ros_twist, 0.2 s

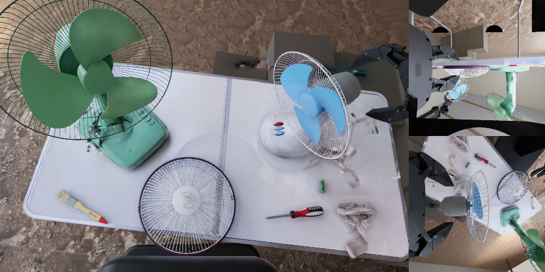R 478 -388 332, 30 35 -89, 79 43 44, 108. L 82 92 15, 92 -40 0, 0 -1 100, 49. Camera 140 -13 864, 38 -3 -92, 0 -100 3

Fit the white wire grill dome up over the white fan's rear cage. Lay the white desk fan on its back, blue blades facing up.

right_twist: {linear: {x: 0.006, y: -0.002, z: 0.001}, angular: {x: -0.04, y: 0.00, z: 0.00}}
right_gripper: {position: 0.108}
left_twist: {linear: {x: 0.000, y: 0.002, z: -0.015}, angular: {x: -0.06, y: -0.01, z: 0.03}}
left_gripper: {position: 0.048}
